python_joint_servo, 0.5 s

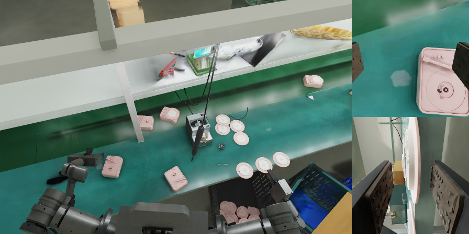R joints 95 -117 -5 -69 85 90 -24, 385 -598 8, 93 34 -9, -8 -2 -100, 31. L joints 93 112 -87 -137 7 94 -12, 377 441 155, 59 0 -80, 1 -100 1, 78. Camera -98 -49 1263, 57 3 -82, 6 -100 0
right.servo_j([1.662, -2.041, -0.080, -1.207, 1.477, 1.573, -0.413])
right.gripper.move(0.031)
left.servo_j([1.615, 1.954, -1.513, -2.387, 0.118, 1.634, -0.213])
left.gripper.move(0.078)

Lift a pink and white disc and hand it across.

right.servo_j([1.711, -2.020, -0.065, -1.104, 1.513, 1.584, -0.490])
right.gripper.move(0.003)
